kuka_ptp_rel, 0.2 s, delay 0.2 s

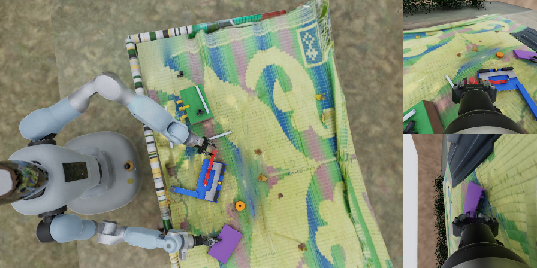R joints -47 71 48 85 104 0 44, 628 -533 25, 80 -30 -52, -49 17 -85, 21. L joints -41 -72 88 -71 -120 26 -16, 707 -42 116, 53 -37 -76, -55 -83 3, 39. Camera 634 -57 1429, 2 9 -100, 97 -22 0

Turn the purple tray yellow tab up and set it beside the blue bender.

R: PTP_REL {A1 -0.03, A2 -0.64, A3 -0.42, A4 -0.06, A5 0.70, A6 0.13, A7 -0.07}
R: GRIP(0.0)
L: GRIP(39.7)
